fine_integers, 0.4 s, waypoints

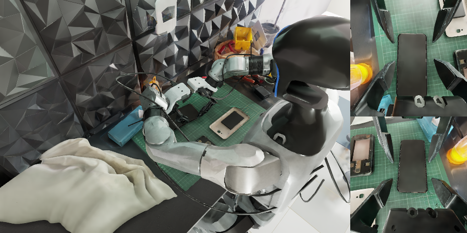R 315 -52 31, 11 68 -73, 98 -18 -1, 81. L 324 1 32, -12 -57 -81, -98 17 2, 78. Camera -38 367 663, 45 -43 -78, -69 -73 0
31540,-5225,3066,-19538,-16210,-7666,8146,32440,84,3222,16797,-19867,5237,7751

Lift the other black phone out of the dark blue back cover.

31699,-5240,2632,-19697,-15981,-7940,8220,32885,475,2691,16784,-20101,5202,7246
